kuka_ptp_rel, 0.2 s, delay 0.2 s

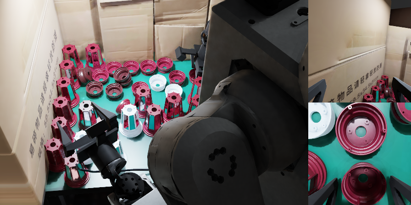R joints -53 -60 92 94 -42 -40 20, 503 -265 31, 13 22 -97, 87 -49 1, 73. L joints -47 4 3 -138 7 -10 -1, 359 245 344, 98 1 20, 0 -100 3, 89. Camera -196 434 1109, 50 -37 -79, -59 -81 0

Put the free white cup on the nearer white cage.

R: PTP_REL {A1 -0.95, A2 2.05, A3 -0.84, A4 0.24, A5 -0.86, A6 -4.21, A7 -0.38}
R: GRIP(73.7)
